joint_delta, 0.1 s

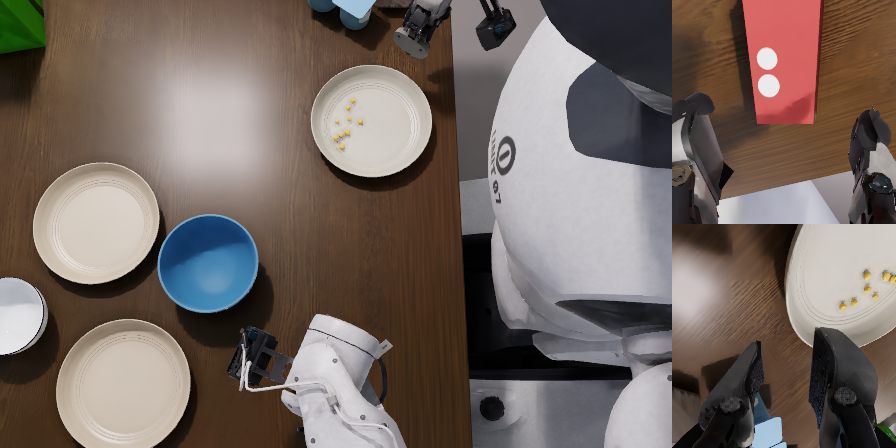R joints -78 24 18 -130 -133 -1 -2, 157 -345 86, 24 35 -91, 52 74 42, 28. L joints 23 -40 -1 -116 15 44 -69, 294 175 95, 3 -1 -100, -39 -92 0, 75. Camera 283 223 1096, 0 -26 -97, -100 0 0

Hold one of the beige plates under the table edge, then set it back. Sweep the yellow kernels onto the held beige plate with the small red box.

done
